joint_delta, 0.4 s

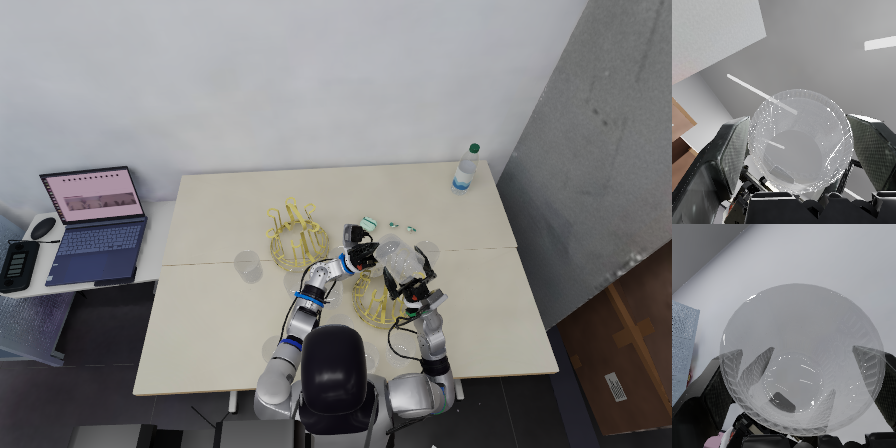R joints -12 -28 -14 -39 52 -5 14, 265 -155 366, 56 37 74, 54 -84 1, 81. L joints -78 -5 -4 54 -89 52 -54, 312 -127 359, -6 -65 76, -36 72 59, 70. Camera -129 -6 1128, 55 -1 -83, -6 -100 -3

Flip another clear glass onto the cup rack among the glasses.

R567520487502507464558501 L499499500499500498499485
